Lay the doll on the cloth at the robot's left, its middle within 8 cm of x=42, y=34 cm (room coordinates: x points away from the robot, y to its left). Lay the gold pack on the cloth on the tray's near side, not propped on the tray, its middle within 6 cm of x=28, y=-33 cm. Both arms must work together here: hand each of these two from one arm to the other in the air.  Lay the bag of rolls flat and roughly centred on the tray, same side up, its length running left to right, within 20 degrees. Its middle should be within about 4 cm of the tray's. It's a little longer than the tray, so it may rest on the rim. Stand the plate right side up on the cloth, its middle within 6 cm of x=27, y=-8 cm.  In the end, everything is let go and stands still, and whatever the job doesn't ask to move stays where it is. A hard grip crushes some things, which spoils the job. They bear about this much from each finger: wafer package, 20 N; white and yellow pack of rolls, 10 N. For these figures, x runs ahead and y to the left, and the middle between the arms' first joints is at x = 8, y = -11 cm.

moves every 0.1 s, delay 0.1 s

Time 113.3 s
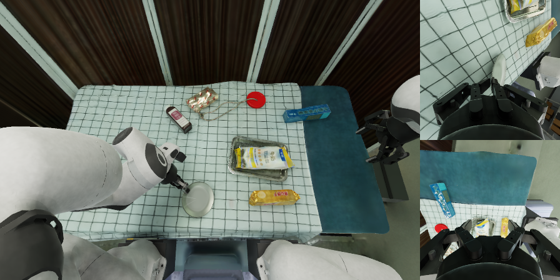C566 R617651310483598500501500400085e570549213 L478702288544586474572449452007e443549244

L499522497
L498520496
L496521495499502503493
L496521494499502503493
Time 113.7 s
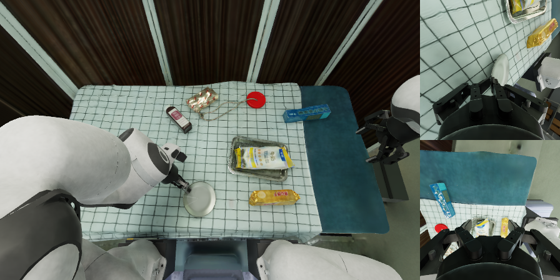C566 R617651310483598500501500400085e570549213 L478704289545585474571448453008e445550248

L496521494499502503492
L496522493499503503492
L496522493499503503492
L496521493499503503491
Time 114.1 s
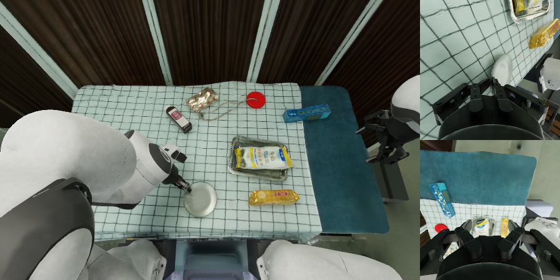C566 R617651310483598500501500400085e570549213 L478707290546585475571448453009e447551251

L496518492499503503491
L497515492499503503491
L497512492499503503491
L497511492499503503491
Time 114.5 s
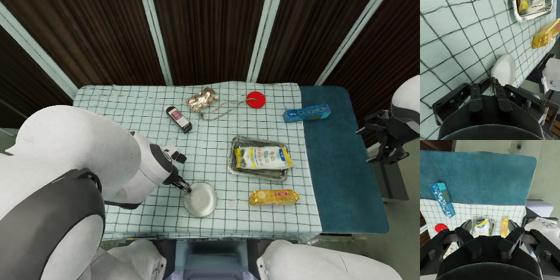C566 R617651310483598500501500400085e570549213 L478709290546585475571448453009e448552254

L497511492499503503491
L497510492499503503491
L498508494499502502490
L498504497
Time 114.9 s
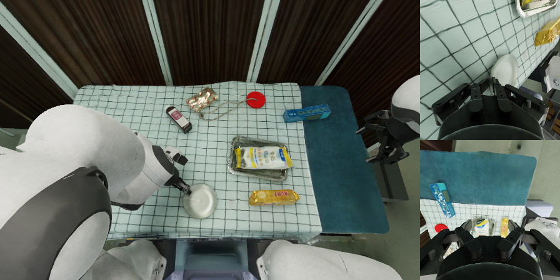C566 R617651310483598500501500400085e570549213 L478711288543586473571449452010e449553255

L498501499
L498500500
L498500500
L498500500
L498500500
L498500500
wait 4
L498500500500500500514
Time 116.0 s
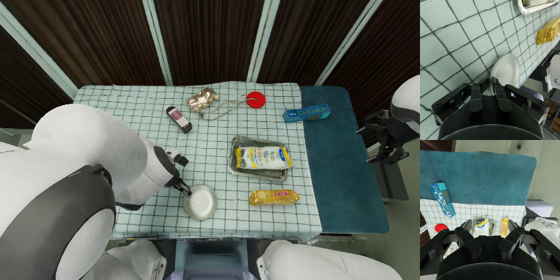C566 R617651310483598500501500400085e570549213 L478711288543586473571449452010e450553256

L498500500500500500510
L498500500500500500510
hold
L504495499
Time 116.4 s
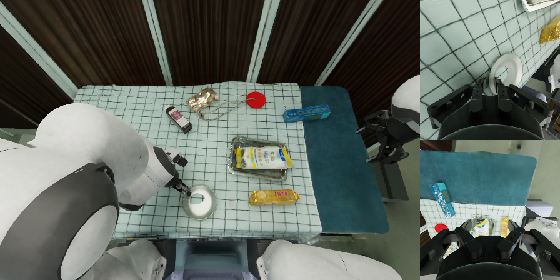C566 R617651310483598500501500400085e570549213 L476713288541587473572451451021e450553257

L505495499
L505495499
L505495499
L505495499
L505495499
L504496499
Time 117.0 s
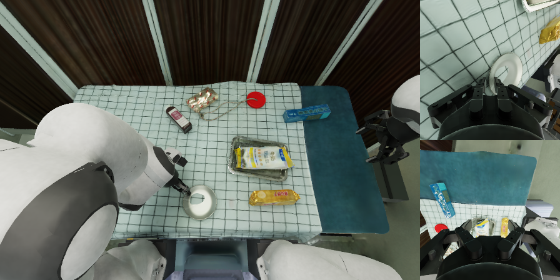C566 R617651310483598500501500400085e570549213 L476712288542587473572450452021e450553257

L503497501
L498489505
L493480508
L490471509
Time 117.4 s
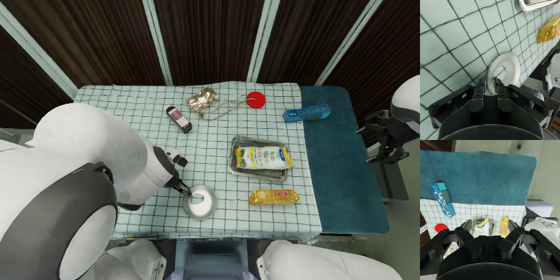C566 R617651310483598500501500400085e570549213 L477711287542586471570449451021e449553255

L488463510
L488450510501498500540
L488439509501497500540
L490430514501497500540
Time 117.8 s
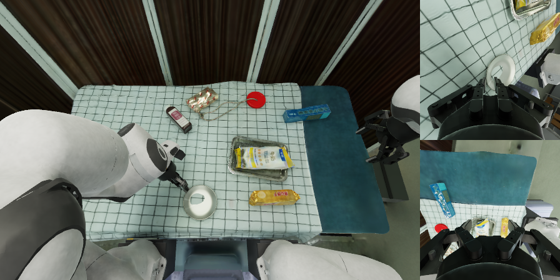C566 R617651310483598500501500400085e570549213 L475702291542586470570449450027e443550247

L491426518502497500540
L491435519502497500540
L492445519502497501527
L493467514501497502514
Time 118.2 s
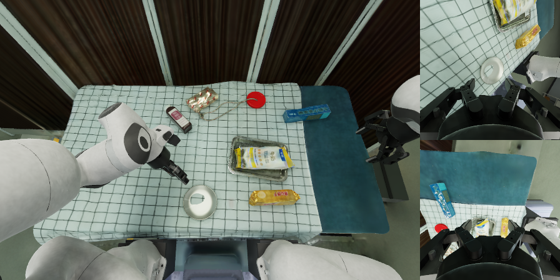C566 R617651310483598500501500400085e570549213 L474679296544585472569448450083e433548228

L494485509500497502500
L494497505499498503500
L493501503499498503500
L493502503499498503500
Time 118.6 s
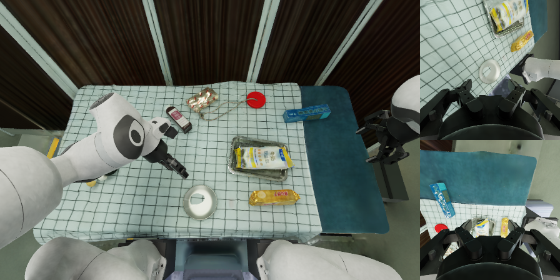C566 R617651310483598500501500400085e570549213 L474675298545585473569448450085e431548223

L493501504499498503500
L494501504
L496501504
L498501503
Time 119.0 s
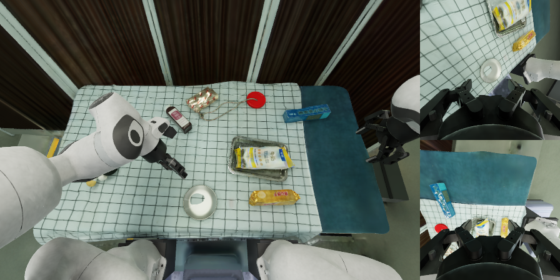C566 R617651310483598500501500400085e570549213 L472675298543586473571449451085e431548223

L500501502
hold
hold
hold
